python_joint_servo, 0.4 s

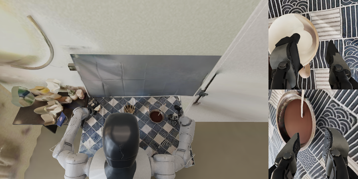R joints -66 -51 97 -64 -18 -14 69, 490 -424 87, 54 49 -68, -6 -79 -61, 36. L joints 55 -53 -64 -73 62 -36 -37, 556 287 97, 54 -36 -76, -71 -68 -18, 37. Camera -105 -49 1424, 56 -3 -82, -1 -100 3
right.servo_j([-1.147, -0.885, 1.698, -1.109, -0.307, -0.252, 1.205])
right.gripper.move(0.036)
left.servo_j([0.961, -0.925, -1.113, -1.281, 1.076, -0.622, -0.652])
left.gripper.move(0.037)

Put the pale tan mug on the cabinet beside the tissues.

right.gripper.move(0.035)
left.servo_j([0.918, -0.996, -1.065, -1.122, 1.168, -0.613, -0.537])
left.gripper.move(0.032)
